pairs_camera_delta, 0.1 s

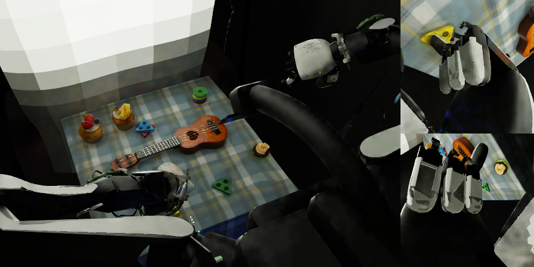R 283 -138 1099, -1 68 73, 100 3 -2, 58, tips 40 116 72, 44 37 85, 26 79 3, 39 82 -12, 57 74 -22. L -99 197 952, -17 88 44, 37 -36 86, 38, tips 23 -104 81, 24 -45 87, 19 -76 14, 35 -75 4, 52 -75 -7. Camera 857, 0 -69 -73

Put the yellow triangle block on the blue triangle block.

R: position x=+0 y=+0 z=+0 rotation rx=+0.1 ry=+0.0 rz=+0.1 grip=+3 thumb thumb_x=+0 thumb_y=+0 thumb_z=+0 index index_x=+0 index_y=+0 index_z=+0 | L: position x=+3 y=+11 z=-3 rotation rx=-0.5 ry=-0.8 rz=-1.2 grip=+1
